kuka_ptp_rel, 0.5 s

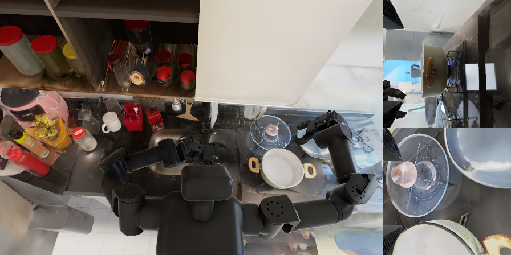R joints -78 -79 72 -80 157 -26 -78, 467 -506 225, 17 36 -92, -88 48 2, 94. L joints -48 38 -65 -122 -134 -31 26, 311 -159 214, -8 -94 -34, 100 -8 -1, 103. Camera -107 37 1271, 49 1 -87, 5 -100 2

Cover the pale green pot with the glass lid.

R: PTP_REL {A1 -2.26, A2 7.61, A3 -0.12, A4 0.39, A5 1.71, A6 -12.05, A7 3.12}
R: GRIP(92.2)
L: PTP_REL {A1 0.00, A2 0.37, A3 0.11, A4 -0.19, A5 0.00, A6 -0.03, A7 0.07}
